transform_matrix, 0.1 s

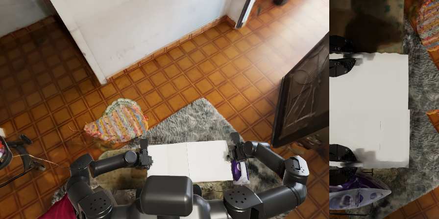R 276 -417 49, 0 0 -100, 1 -100 0, 9. L 272 125 24, 0 0 -100, 3 -100 0, 9. Camera 68 -5 1410, 40 0 -92, -5 -100 -2
right matrix: 1.000 0.010 0.005 0.276 0.010 -1.000 -0.001 -0.417 0.005 0.001 -1.000 0.049; gripper: 0.009
left matrix: 1.000 0.026 -0.002 0.272 0.026 -1.000 -0.002 0.125 -0.002 0.002 -1.000 0.024; gripper: 0.009

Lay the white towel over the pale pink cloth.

right matrix: 1.000 0.010 0.005 0.276 0.010 -1.000 -0.001 -0.416 0.005 0.001 -1.000 0.049; gripper: 0.024
left matrix: 1.000 0.019 -0.002 0.272 0.019 -1.000 -0.002 0.125 -0.002 0.002 -1.000 0.024; gripper: 0.024
